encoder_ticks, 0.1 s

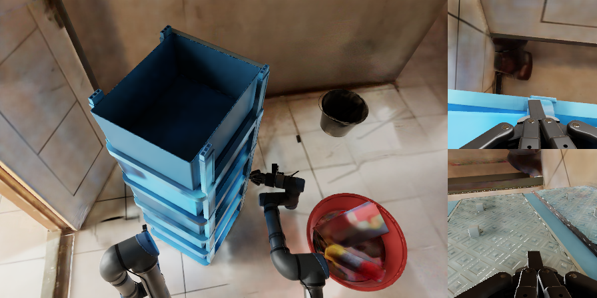R joints -76 -157 -37 -13 159 69, 847 -1 295, 9 98 -17, -9 -16 -98, 0. L joints -53 -129 -151 97 81 -98, 478 475 215, 88 48 -4, -3 13 99, 0. Camera 3 4 1845, 54 8 -84, 19 -98 3
1183,260,1627,1904,3853,2828,0,1449,582,332,3154,2975,936,0

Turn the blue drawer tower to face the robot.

1183,263,1622,1906,3853,2827,0,1442,586,336,3148,2980,936,0
